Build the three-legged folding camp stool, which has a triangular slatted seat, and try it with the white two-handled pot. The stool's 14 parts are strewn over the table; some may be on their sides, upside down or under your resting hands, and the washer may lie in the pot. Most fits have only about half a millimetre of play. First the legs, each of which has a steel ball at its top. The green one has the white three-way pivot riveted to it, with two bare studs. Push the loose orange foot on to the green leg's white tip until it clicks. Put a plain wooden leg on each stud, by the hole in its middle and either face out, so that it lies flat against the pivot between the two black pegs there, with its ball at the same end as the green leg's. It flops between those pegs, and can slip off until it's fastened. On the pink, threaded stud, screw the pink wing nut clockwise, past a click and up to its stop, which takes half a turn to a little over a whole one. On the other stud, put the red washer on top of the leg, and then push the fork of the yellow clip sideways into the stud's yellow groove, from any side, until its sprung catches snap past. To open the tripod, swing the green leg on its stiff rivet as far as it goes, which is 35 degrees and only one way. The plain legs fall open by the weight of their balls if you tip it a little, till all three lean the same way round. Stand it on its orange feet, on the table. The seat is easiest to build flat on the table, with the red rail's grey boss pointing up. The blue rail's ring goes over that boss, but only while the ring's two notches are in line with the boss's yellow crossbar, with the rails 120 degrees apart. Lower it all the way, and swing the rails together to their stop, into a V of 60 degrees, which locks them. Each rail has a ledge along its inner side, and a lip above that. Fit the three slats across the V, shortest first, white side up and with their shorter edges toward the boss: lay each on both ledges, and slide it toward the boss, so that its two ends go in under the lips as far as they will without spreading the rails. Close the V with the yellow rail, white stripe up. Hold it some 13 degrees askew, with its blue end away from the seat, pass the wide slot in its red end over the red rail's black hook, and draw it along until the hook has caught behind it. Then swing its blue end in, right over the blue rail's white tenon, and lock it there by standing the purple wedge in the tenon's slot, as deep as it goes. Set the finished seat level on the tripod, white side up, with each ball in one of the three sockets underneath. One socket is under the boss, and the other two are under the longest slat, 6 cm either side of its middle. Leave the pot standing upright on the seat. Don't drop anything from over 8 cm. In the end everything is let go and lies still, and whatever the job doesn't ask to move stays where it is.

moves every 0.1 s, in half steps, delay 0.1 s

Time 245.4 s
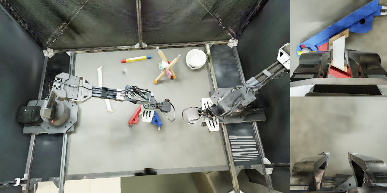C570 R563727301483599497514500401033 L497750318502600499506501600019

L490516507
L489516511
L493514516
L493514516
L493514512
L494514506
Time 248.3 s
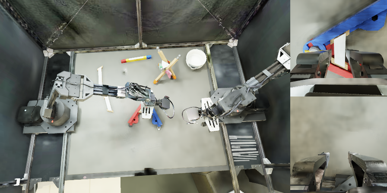C570 R563728301483599497514500401033 L496752322500600499506501600024

hold
L502486498500500496500
L506470500500500494500
L504454500
L502440500
L496434500500496496515
L490432501500492496515
L470450506500478496509
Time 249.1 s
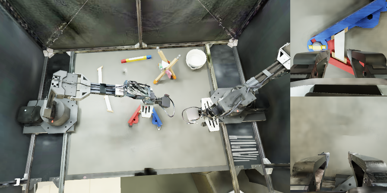C570 R563728301483599497514500401033 L495745322500600499505501600033

L455464509500468496500
L439482512500460498500
L435490516500458500500
L433496516498458500500
L433498516498458500500
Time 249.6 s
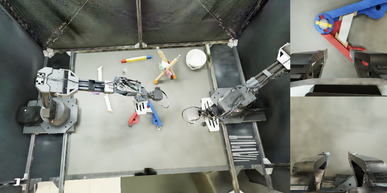C570 R563728301483599497514500401033 L485740324502600499479501598038

L435500514500456500500
L435500512500456500500
L437500510500458500500
L439502514500458500500
L441504514500458500500
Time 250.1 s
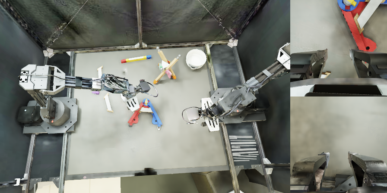C570 R563728301483599497514500401033 L473740327502600499447502585038

L441504513500458500500
L441504513500458500500
L443506511498458502500
L445508511498458502500
L445510511500456502500
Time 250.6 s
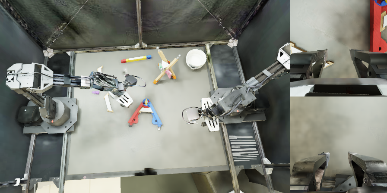C570 R563728301483599497514500401033 L462741330503600499423503563038

L447508509500456502500
L451508509500458502500
L453510509500458502500
L453510509498458502500
L455512507498458502500
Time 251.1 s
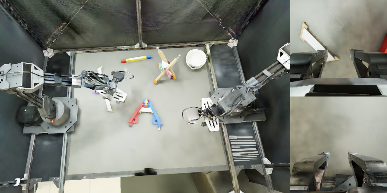C570 R563728301483599497514500401033 L453741332504600500406504534038

L455512507498456504500
L460512506498456504500
L462512506498458504500
L466514504500458504500
L468512504500460504500
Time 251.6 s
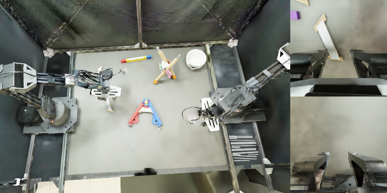C570 R563728301483599497514500401033 L447742333504600500400504501038

L474512500500474504500
L478516501498480506500
L478520501498480508500
L476524501498476508500
L476522499498480508500
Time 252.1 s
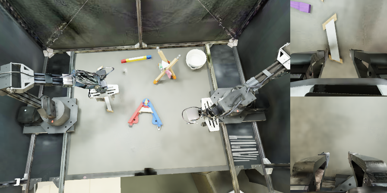C570 R563728301483599497514500401033 L444743334504600500402504480038

L480520497498484508500
L480518497498484508500
L482518499498488508500
L482516499500494508500
L484514497500498506500
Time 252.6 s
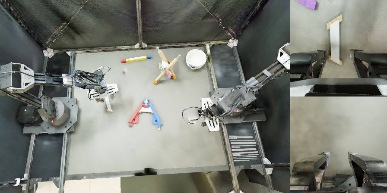C570 R563728301483599497514500401033 L443744334503600500405503470038

L484514497500498506500
L484514497500500506500
L484514497500500506500
L488512497
L492508498
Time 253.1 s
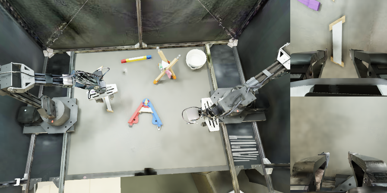C570 R563728301483599497514500401033 L442745334501600500405501469038

L498504498
L498502500
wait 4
L500510498
L500522498
L500530498498500502500
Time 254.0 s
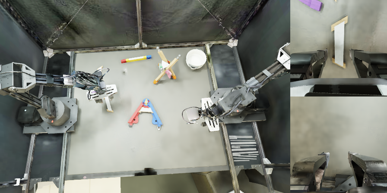C570 R563728301483599497514500401033 L441747334500600500405500469038

L502530500
L502526500
L500522500
L498518500
L498516500
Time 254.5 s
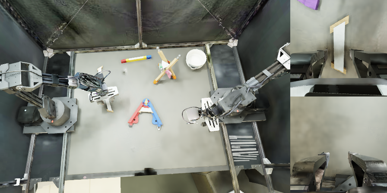C570 R563728301483599497514500401033 L441752334500600500405500469038

L500516500
L500518500
L500512500
L498506500
hold
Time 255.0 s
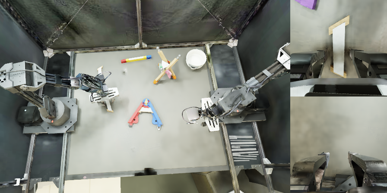C570 R563728301483599497514500401033 L441755334500600500405500469038

hold
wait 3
L500500502500498500462
L500500502500500500462
L500500502500500500477
L500500502500500500482
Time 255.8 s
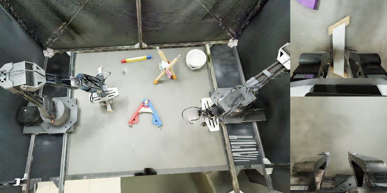C570 R563728301483599497514500401033 L441756334500600499405499469019

L500500500500500500482
L500500500500500500482
L514476505502500494490
L527454510503500488490
L528440508505506488490
L522436505502510492490
L518450499502524496490
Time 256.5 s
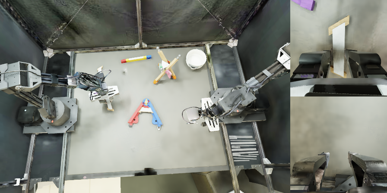C570 R563728301483599497514500401033 L443750334503600500405503470019

L520466497502534496490
L523484491502540498490
L525494487502544500490
L529496484502546502490
L533492482502546500490
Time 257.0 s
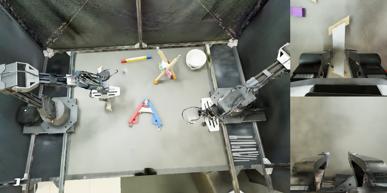C570 R563728301483599497514500401033 L445746334502600500400502497019

L539488482502544498490
L543488481502544496490
L545488479502546498490
L545488477502546498490
L549486477502546496490
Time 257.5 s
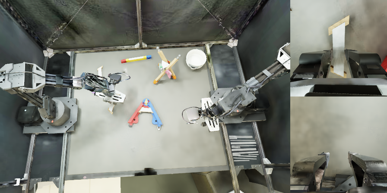C570 R563728301483599497514500401033 L451746330501600500405501531019

L551486477502546496490
L554488473502546496490
L556486471502544496490
L558486469500546496490
L560486470500546496490
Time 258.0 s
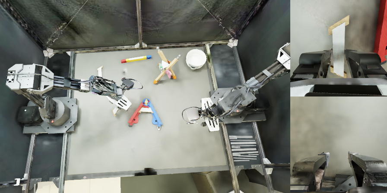C570 R563728301483599497514500401033 L460745325501600500421501562019

L562486470502544496490
L564486468502544496490
L566484464502546496490
L568484464502546496490
L570484462500546496490
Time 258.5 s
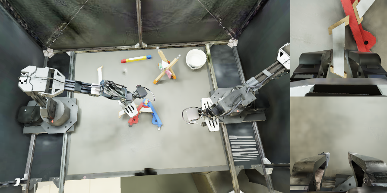C570 R563728301483599497514500401033 L472745320500600500447500585019

L570484462500546494490
L572482462500544494490
L573480458500544494490
L569480460500540494490
L562482462500536494490
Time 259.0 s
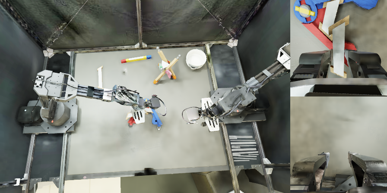C570 R563728301483599497514500401033 L484745314500600500479500598019

L554480467500530494490
L537480476500518494490
L527488480500514496490
L523494479500514498490
L521496477500516498490
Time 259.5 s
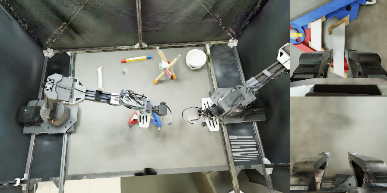C570 R563728301483599497514500401033 L491746310498600500496500600019

L521494477500514496490
L519490479498512496490
L519492483498508494490
L519492485498506494490
L519494485500504494490
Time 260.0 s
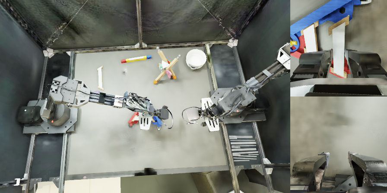C570 R563728301483599497514500401033 L492749309496600500503500600019

L517488487500504494490
L517482487498504492490
L517478487498502492490
L515478487498502492490
L515478489500502492490
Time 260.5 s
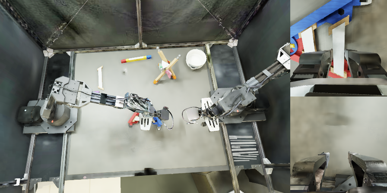C570 R563728301483599497514500401033 L493750308496600500504500600019

L515478489500502492490
L513480489498502494490
L508482492
L506484498
L502488498
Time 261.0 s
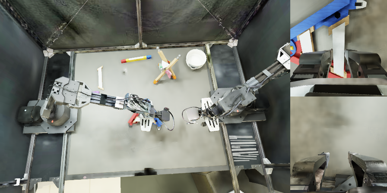C570 R563728301483599497514500401033 L494749307498600500505500600019

L502492498
L500496500
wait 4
L500506504
L500510508
L497518512502500500490
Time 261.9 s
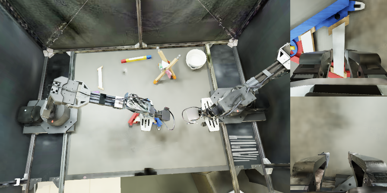C570 R563728301483599497514500401033 L495748307499600500506500600019

L497526520
L495528522
L493528522
L491526519
L489524515
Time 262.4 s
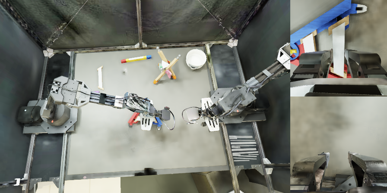C570 R563728301483599497514500401033 L496749308502600500506500600019

L489524511
L489524511
L491522515
L491522519
L493518522
L493518522
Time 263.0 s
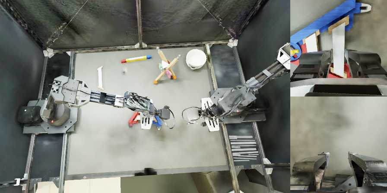C570 R563728301483599497514500401033 L496750309501600500506500600019

L491518515
L491518511
L494518508500500504514
L494518506500500504505
L492518506
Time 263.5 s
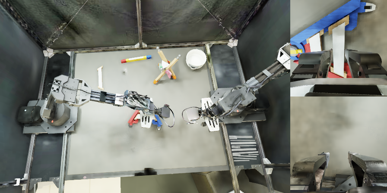C570 R563728301483599497514500401033 L495750311501600500506500600023

L494512506
L498508504
L498504502
hold
L500500502
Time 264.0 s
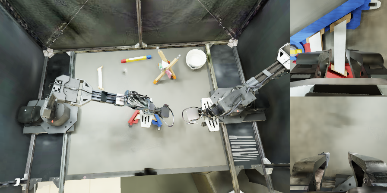C570 R563728301483599497514500401033 L495752312499600500506500600024

hold
L500500508
L501500512
L501500512
L501500510
L502498506
hold
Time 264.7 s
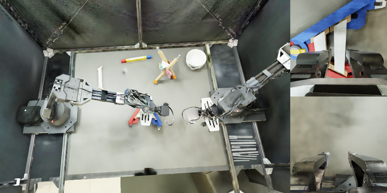C570 R563728301483599497514500401033 L495752314499600500506500600024

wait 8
L504484500500500496500
L508468498500500494500
L506452498500500494500
L506436498500500494500
L496432506500496494515
L485434513500492494515
L466452530500482494509
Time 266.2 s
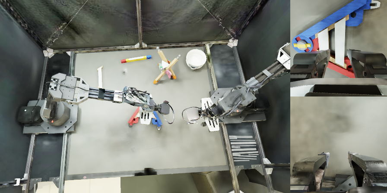C570 R563728301483599497514500401033 L494745315500600500505500600033

L447472547500474498500
L449484545500476498500
L447490545500474498500
L441494545500472498500
L443494547500472498500
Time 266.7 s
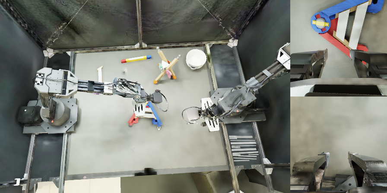C570 R563728301483599497514500401033 L485740324501600500488500599038

L441496551500470498500
L439496550500470498500
L445498543500474498500
L445498543500472498500
L439500546500468500500
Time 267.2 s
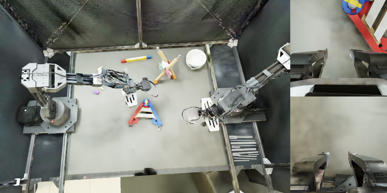C570 R563728301483599497514500401033 L473740335502600500467500594038

L450500539500474500500
L447502543500472500500
L441504543500468500500
L452502535500474500500
L450504539500472500500
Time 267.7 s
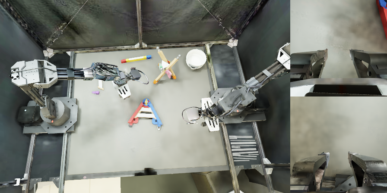C570 R563728301483599497514500401033 L462740345502600500447501585038

L443506543500468500500
L456504531500474500500
L454504533500472500500
L448506535498468500500
L437506546498460500500
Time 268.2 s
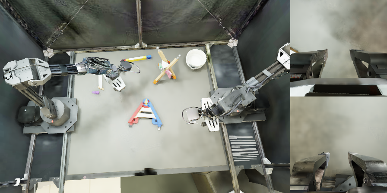C570 R563728301483599497514500401033 L453741353502600501431501572038

L435506548500458500500
L439508544500458500500
L443508541498458502500
L446508539498456502500
L448508535498456500500
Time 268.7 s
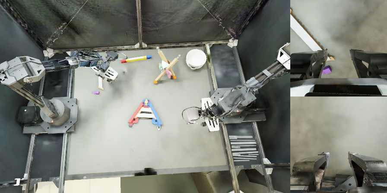C570 R563728301483599497514500401033 L440741364502600501411501546038

L450508531498456500500
L456508527498460500500
L471508516500472502500
L475508511498472502500
L477508509498472500500
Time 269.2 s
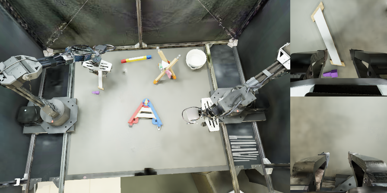C570 R563728301483599497514500401033 L432742372502600502402502519038

L475508509498472500500
L480512505498476502500
L484514501498480504500
L484518499496480504500
L482522497494480506500
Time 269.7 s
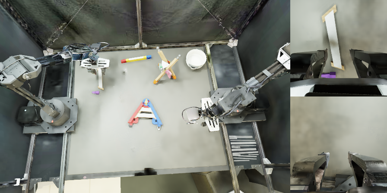C570 R563728301483599497514500401033 L429743374502600502400502501038

L484522495494486506500
L488518493496488504500
L488514495496486504500
L490512495496490502500
L490512493498494502500
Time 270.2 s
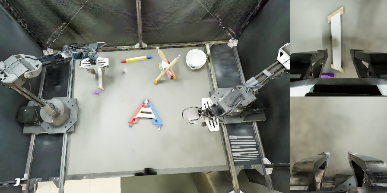C570 R563728301483599497514500401033 L428744375501600501401501490038

L492512492
L494512492
L494510492
L494510492
L496508494
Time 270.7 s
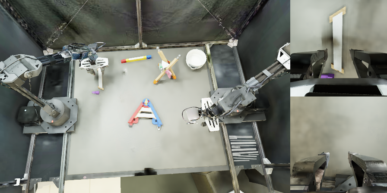C570 R563728301483599497514500401033 L427745375501600501401501488038

L496506496
L498504498
hold
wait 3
L500512500
L502522500
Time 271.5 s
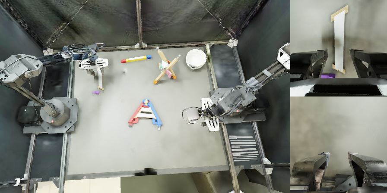C570 R563728301483599497514500401033 L427746374500600500401500488038

L502530498
L500530500
L500526500
L500522500
L500516500
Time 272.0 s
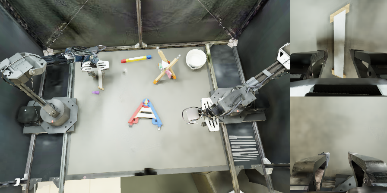C570 R563728301483599498514500401033 L427752374500600500401500488038

L500514500
L500516500
L500516500
L500512500
L500506500
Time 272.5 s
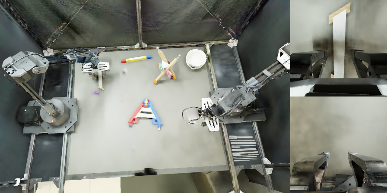C570 R563728301483599498514500401033 L427755374500600500401500488038

hold
hold
hold
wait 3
L500500500498500502462
L500500500498500500462
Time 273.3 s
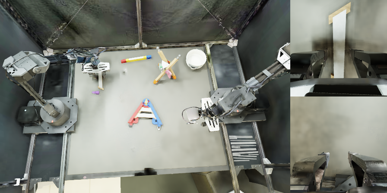C570 R563728301483599497514500401033 L427756374500600500401500488031

L500500502500500500476
L502498502500500500482
L502498502500500500482
L502498502500500500482
L511474513504500496490
L519452523508500492490
L523436511508506492490
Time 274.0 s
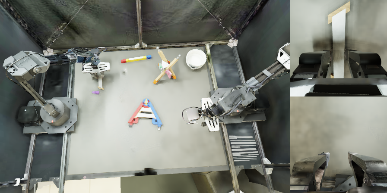C570 R563728301483599497514500401033 L427754375500600500401500488019

L524432495506510494490
L538448468504524496490
L553462451504534498490
L542476460502528498490
L543482458502528498490
